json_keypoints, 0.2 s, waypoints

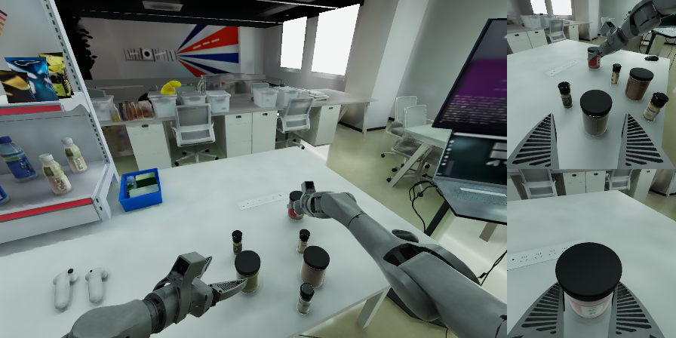R 814 -198 74, 75 4 -66, 5 -100 0, 87. L 416 98 163, 71 -46 -53, -55 -84 0, 119. Base. Camera 46 26 716, 87 -1 -49, 0 -100 1
{"right": {"points": [723.9, -202.2, 153.5, 811.6, -144.6, 74.6, 816.5, -251.3, 74.4]}, "left": {"points": [330.7, 153.5, 227.3, 378.0, 40.0, 163.5, 453.5, 156.1, 163.3]}, "base": [0.0, 0.0, 0.000]}

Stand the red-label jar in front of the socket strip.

{"right": {"points": [726.9, -199.4, 148.7, 816.1, -157.8, 70.6, 819.7, -232.2, 70.6]}, "left": {"points": [335.9, 146.8, 223.1, 380.2, 32.5, 158.6, 458.3, 146.9, 158.2]}, "base": [0.0, 0.0, -0.001]}
